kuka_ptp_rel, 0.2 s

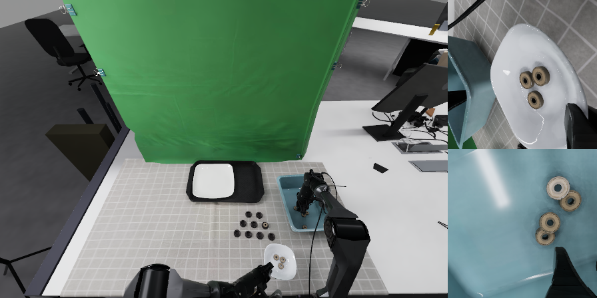R joints -5 113 -84 0 67 105, 378 -327 68, -4 -1 -100, -95 32 4, 29. L joints -88 101 -50 95 22 -26, 106 -124 83, 40 -63 -66, -37 55 -75, 3. Camera -48 33 923, 69 1 -72, 0 -100 -2

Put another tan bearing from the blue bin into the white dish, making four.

R: PTP_REL {A1 -0.33, A2 1.96, A3 -1.19, A4 0.03, A5 -0.56, A6 1.76}
R: GRIP(28.4)
L: GRIP(0.0)
